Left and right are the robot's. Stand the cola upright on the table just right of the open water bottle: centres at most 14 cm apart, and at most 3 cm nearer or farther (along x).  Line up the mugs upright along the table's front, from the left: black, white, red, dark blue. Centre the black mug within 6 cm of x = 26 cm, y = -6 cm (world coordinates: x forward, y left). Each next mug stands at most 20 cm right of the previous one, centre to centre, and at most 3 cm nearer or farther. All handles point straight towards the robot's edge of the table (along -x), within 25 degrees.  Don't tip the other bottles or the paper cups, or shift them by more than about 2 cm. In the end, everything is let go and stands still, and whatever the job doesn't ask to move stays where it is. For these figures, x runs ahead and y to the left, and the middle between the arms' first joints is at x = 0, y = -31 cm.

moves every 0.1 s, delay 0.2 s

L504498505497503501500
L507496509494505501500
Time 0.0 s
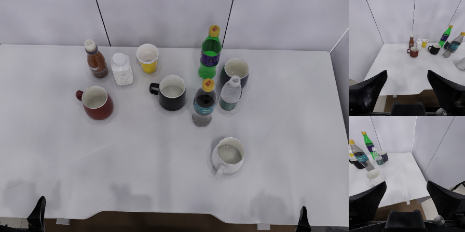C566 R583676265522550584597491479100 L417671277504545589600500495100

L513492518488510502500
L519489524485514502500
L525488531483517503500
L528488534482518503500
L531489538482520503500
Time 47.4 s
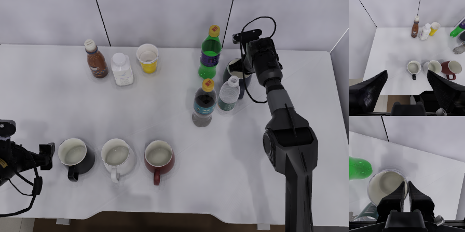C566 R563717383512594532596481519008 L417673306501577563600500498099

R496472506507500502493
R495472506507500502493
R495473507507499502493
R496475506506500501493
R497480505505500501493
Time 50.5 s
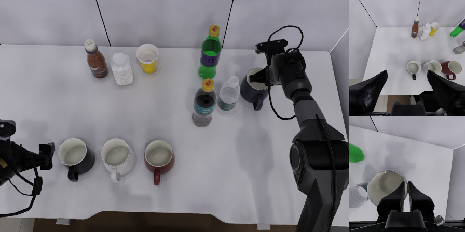C566 R574710368512593535598483512008 L417673306501577563600500498099

R508500468501503498493
R506501465501503499493
R498502459501503499493
R490503454
R475502449500502499493
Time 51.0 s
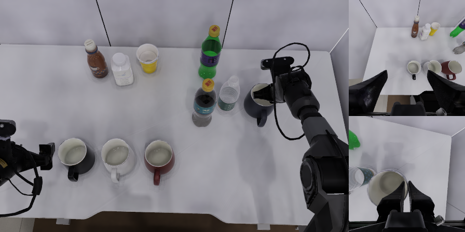C566 R576710354514593534598483507008 L417673306501577563600500498099

R464502447
R453500447
R447499448
R443498451
R443499452499501499493
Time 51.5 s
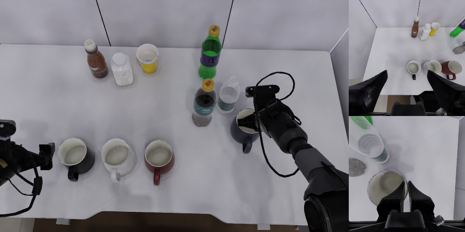C566 R561710332515593534598482505008 L417673306501577563600500498099

R448501456
R454502460499500498493
R466506468499500497493
R475510475499500496493
R489518486499500496493
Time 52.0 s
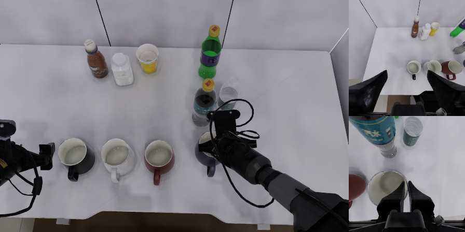C566 R535710315512593535599485507008 L417673306501577563600500498099

R500525494499500495493
R506524498499500495493
R506519500500500495493
R506511501500500496493
R506507501500499496493
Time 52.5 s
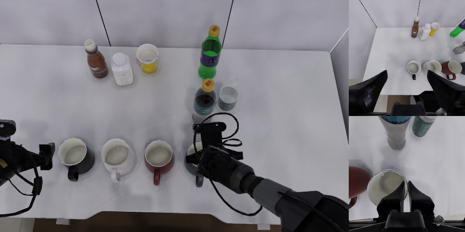C566 R529716311513593535599484506008 L417673306501577563600500498099

R506505500499499496493
R506505500499499496493
R506505500499499496493
R506505500499499496493
R506504500499499497493
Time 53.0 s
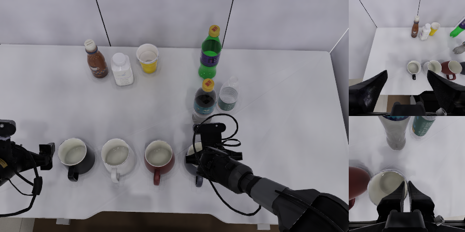C566 R529717311513593535599484505008 L417673306501577563600500498099

R505502500
R503501500
R502500500
hold
R501500500500500499531
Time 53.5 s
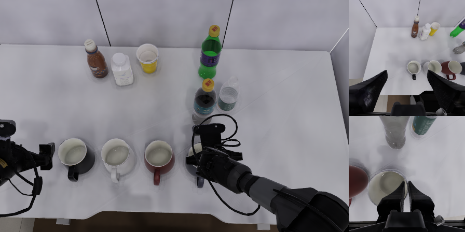C566 R530718311514593535598482507008 L417673306501577563600500498099

R501500500500500499531
R501500500500500500522
hold
hold
hold
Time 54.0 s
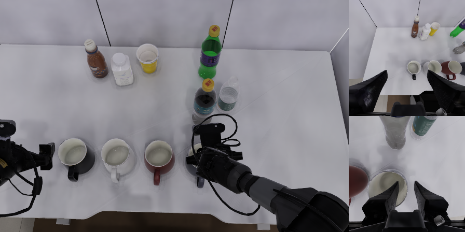C566 R530718311515592535598482507037 L417673306501577563600500498099

hold
R499489497
R498477494
R497465493500501501500
R495458493501501501500
R492449501506502503515
R489443509510502504515
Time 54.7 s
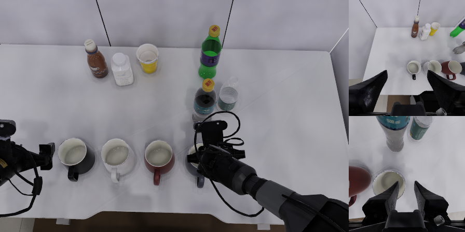C566 R530710310515592536598482506037 L417673306501577563600500498099

R486436520516503507528
R485432528520504508521
R486432534523505508513
R486433536524505508500
R488442534522504508500
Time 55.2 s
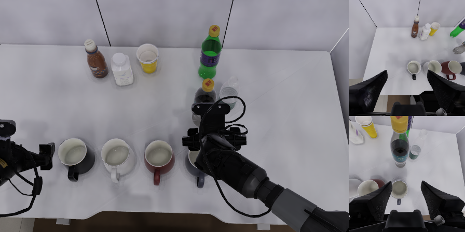C566 R526687318510585552599488500071 L417673306501577563600500498099

R489450531519504507500
R491466527515503505500
R492480525511502504500
R494499522507501502500
R496511522504500502500
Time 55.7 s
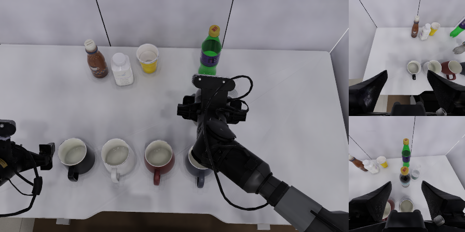C566 R522667330508568573600497492073 L417673306501577563600500498099

R496511516
R497509509
R497506503
R497505501
R498505501
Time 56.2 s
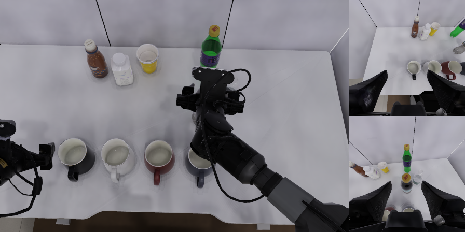C566 R522668336507565576600500491073 L417673306501577563600500498099

R498505501
R498504501
R498502501
hold
hold
